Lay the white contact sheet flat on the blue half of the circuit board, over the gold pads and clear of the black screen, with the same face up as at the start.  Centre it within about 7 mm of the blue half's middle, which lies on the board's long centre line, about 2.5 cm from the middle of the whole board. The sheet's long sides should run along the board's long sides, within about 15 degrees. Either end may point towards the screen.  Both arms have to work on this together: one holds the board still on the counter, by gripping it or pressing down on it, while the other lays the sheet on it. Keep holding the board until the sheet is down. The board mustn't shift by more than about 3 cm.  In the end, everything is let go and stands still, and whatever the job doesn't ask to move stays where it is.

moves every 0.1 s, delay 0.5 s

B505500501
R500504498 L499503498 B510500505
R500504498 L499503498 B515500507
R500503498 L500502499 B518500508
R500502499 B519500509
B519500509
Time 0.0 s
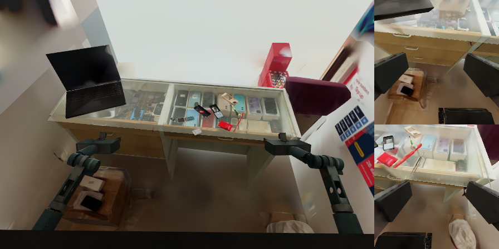C551 R607687371500567574600499501080e612643232 L404687375501567574600500499080e396644235 E500552

B519500509
B519500509
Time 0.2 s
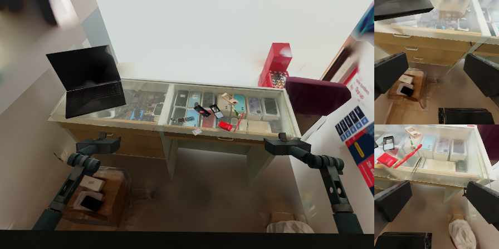C551 R604689379500567574600499501080e610645239 L401688381501567574600500499080e394646241 E500552

B519500510
B519500510
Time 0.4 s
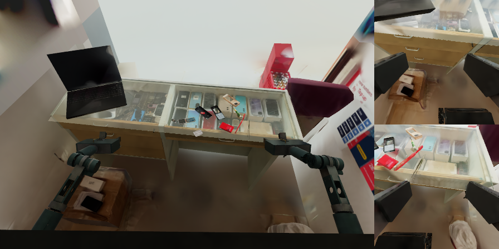C552 R607688371500567574600499501080e612645232 L403688373500567574600500500080e396645233 E500552

B519500510
B519500510
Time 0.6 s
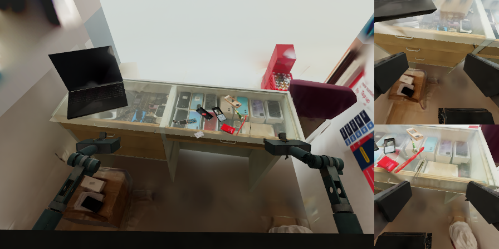C552 R607691373501567574600499500080e611647233 L404690377501567574600500499080e395648237 E500552

B519501510
B519501510
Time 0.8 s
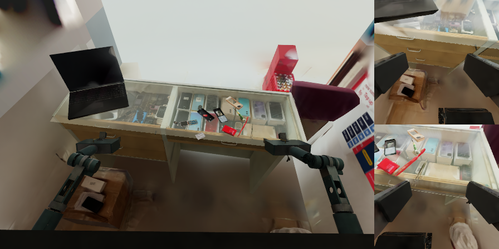C551 R605686376500567574600499501080e609643236 L401686379501567574600500499080e393643239 E500552

B519501509
B520501509
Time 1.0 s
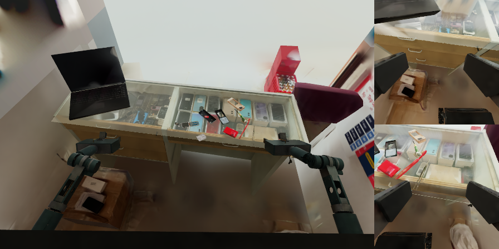C551 R607690376500567574600499500080e611647236 L404690380501567574600500499080e395647240 E500552

B520501509
B520501509
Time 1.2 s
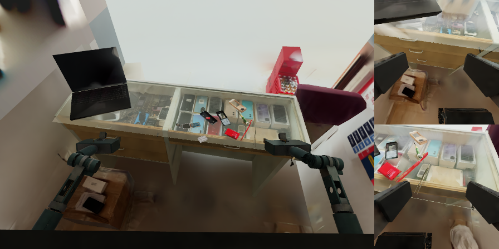C551 R608687379500567574600499501080e613643240 L405686382501567574600500499080e397643242 E500552

B519501510
B519501510
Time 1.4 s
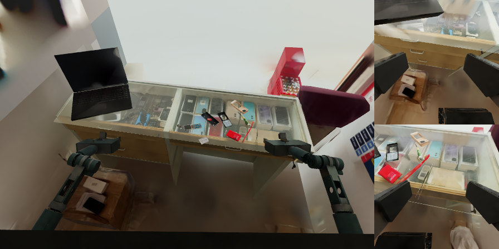C551 R605687376500567574600499501080e610643236 L402686378501567574600500499080e394644239 E500552

B519500510
B519500510
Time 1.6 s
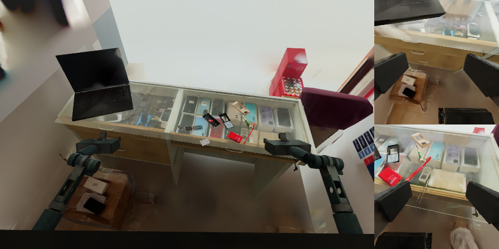C551 R604685376500567574600499501080e609641236 L401684379501567574600500499080e393642239 E500552

B519500509
B519501509
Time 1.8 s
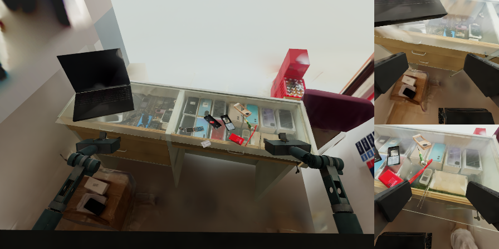C551 R605684373500567574600499501080e610641234 L401684375500567574600500500080e394641235 E500552

B519501510
B519501510
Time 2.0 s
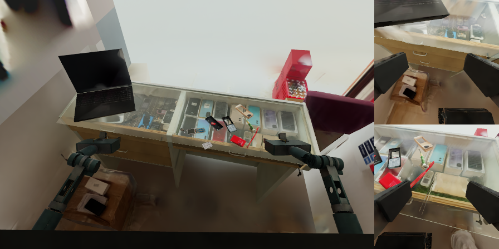C551 R600687370500567574600499501080e605643230 L397686373501567574600500499080e389643233 E500552

B520501510
B520501509
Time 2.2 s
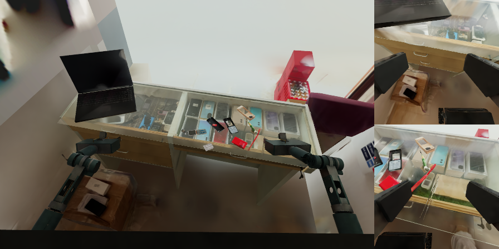C552 R606693373500567574600499500080e610650233 L403693377501567574600500499080e394650237 E500552

B520501509
B519501510
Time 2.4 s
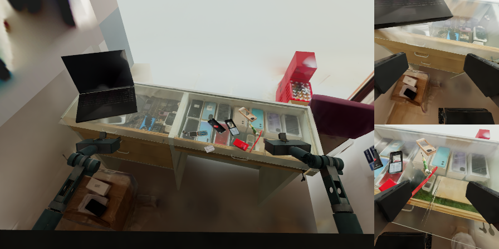C551 R604684377500567574600499501080e609641238 L400684380501567574600500499080e393641240 E500552

B519501510
B519501510
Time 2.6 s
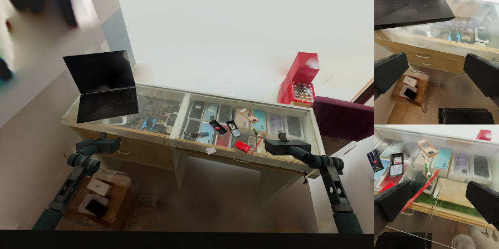C551 R602686373500567574600499500080e607642233 L399685376501567574600500499080e391642236 E500552

B519500509
B519500509
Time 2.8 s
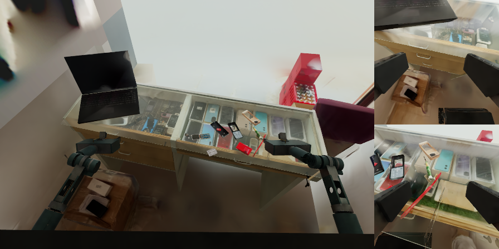C551 R606685375501567574600499500080e610642235 L403685379501567574600500498080e394642240 E500552

B519500510
B520501509
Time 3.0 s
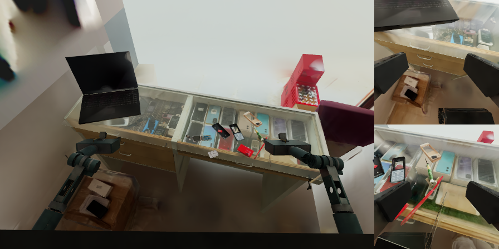C551 R604686379499567574600499501080e610643240 L401686381500567574600500500080e394643241 E500552

B520501510
B520501510
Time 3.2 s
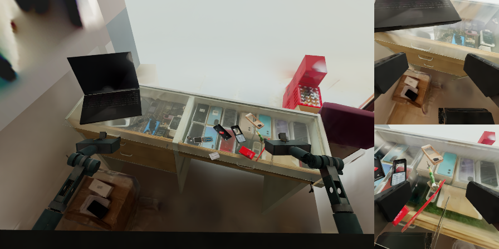C551 R605688376500567574600499500080e610644236 L402688379501567574600500499080e394645239 E500552

B520501510
B519501510
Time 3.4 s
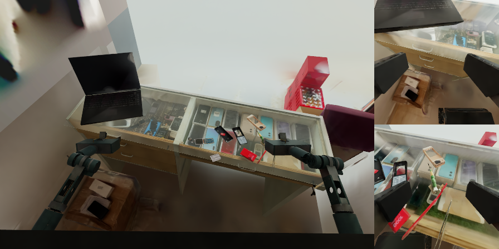C551 R602686376501567574600499500080e605642237 L398686381501567574600500498080e389643241 E500552

B519501510
B514500507
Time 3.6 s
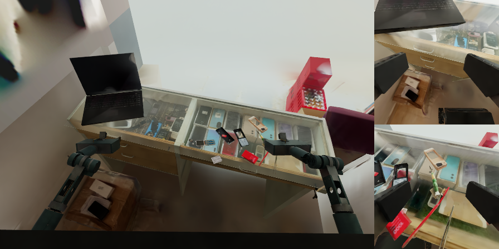C551 R604688375500567574600499501080e609644235 L401687377501567574600500499080e393645237 E500552

B509500504
hold
